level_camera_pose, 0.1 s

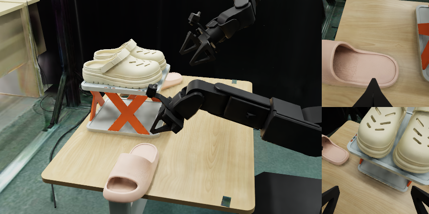R 90 404 1078, -76 61 -20, -26 -1 97, 99. L -19 536 835, -68 73 8, 12 0 99, 0. Camera 653, 0 48 88, 100 0 0
R522601520424561480474499597099 L495634459432573508512500599000

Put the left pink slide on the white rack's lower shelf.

R535609524422553467462500592100 L494636461434575509513499599000
